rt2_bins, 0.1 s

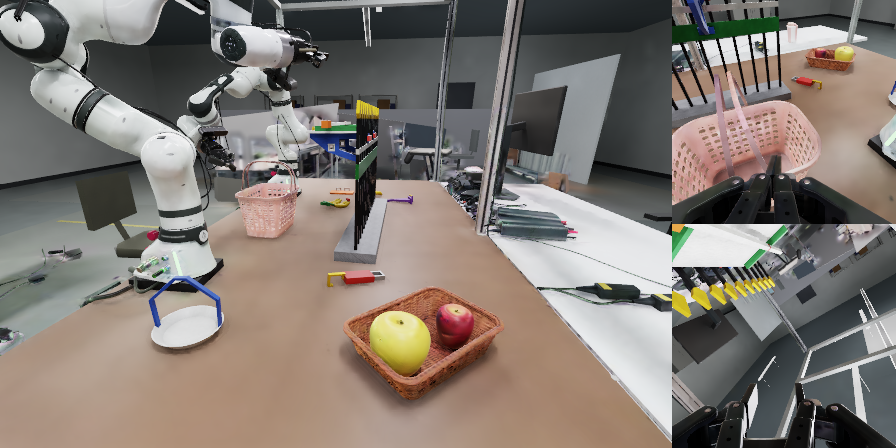R 346 -213 652, 43 90 10, -78 31 55, 40. L -44 -97 267, 78 -37 -50, -43 -90 0, 0. Camera 556 -1301 454, -14 94 -32, 99 14 0

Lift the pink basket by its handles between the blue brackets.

0 129 124 111 139 152 129 138 128 128 128 128 128 128 255
